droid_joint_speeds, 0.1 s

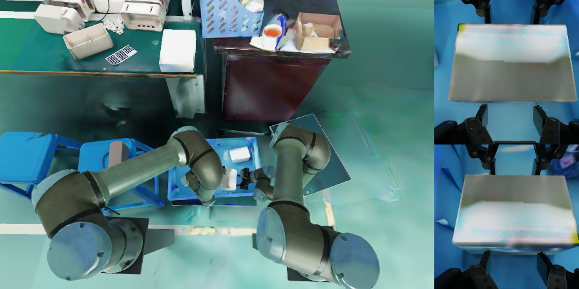R joints 73 27 84 -194 -64 75, 365 -150 150, 3 46 -88, 100 -7 0, 61. L joints 40 26 70 -202 -104 -137, 376 -24 153, -3 -34 -94, -100 7 0, 60. Camera 53 14 1522, 38 -1 -92, 4 -100 2

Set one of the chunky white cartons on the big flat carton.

[0.05, 0.01, -0.01, -0.02, 0.02, 0.05, 0.31, -0.03, -0.02, -0.03, 0.03, 0.01, -0.03, 0.32]
